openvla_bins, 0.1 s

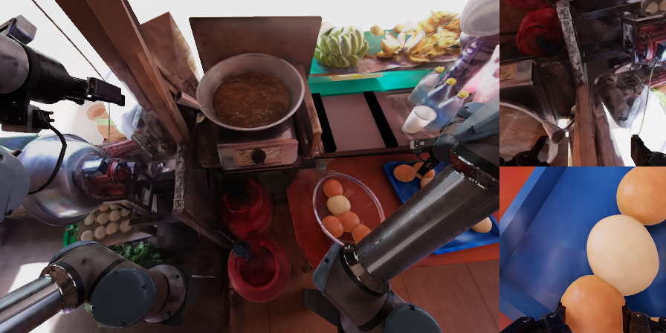R 709 19 869, 15 57 81, -80 56 -24, 55. L -317 -144 463, 9 -4 100, -99 -7 8, 88. Camera 843, -5 -46 -89

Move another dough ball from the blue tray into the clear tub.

128 128 128 128 128 128 158 128 128 128 128 128 128 255
